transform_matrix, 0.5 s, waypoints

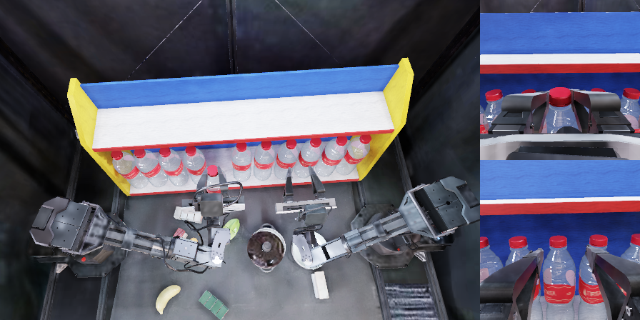R 129 -164 287, 98 4 21, 4 -100 0, 45. L 127 64 312, 100 3 0, 3 -100 -1, 23. Camera -169 -8 1038, 41 0 -91, -3 -100 -1
right matrix: -0.206 0.044 0.977 0.129 -0.009 -0.999 0.043 -0.164 0.978 0.001 0.207 0.287; gripper: 0.045
left matrix: 0.001 0.030 1.000 0.127 -0.007 -1.000 0.030 0.064 1.000 -0.007 -0.001 0.312; gripper: 0.023

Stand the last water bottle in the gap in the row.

right matrix: -0.206 0.044 0.978 0.128 -0.006 -0.999 0.043 -0.164 0.979 0.004 0.206 0.286
left matrix: -0.013 0.019 1.000 0.177 0.000 -1.000 0.019 0.063 1.000 0.001 0.013 0.299; gripper: 0.000
